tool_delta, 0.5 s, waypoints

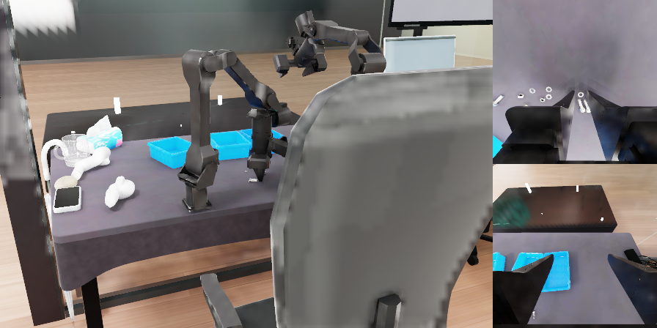R 165 251 1564, -28 66 70, 93 1 36, 85. L 46 505 1233, 0 100 0, -14 0 -99, 19. Camera 521, 0 35 94, 100 0 0

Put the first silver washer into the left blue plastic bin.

R500500500500500500500 L501501504500500499483
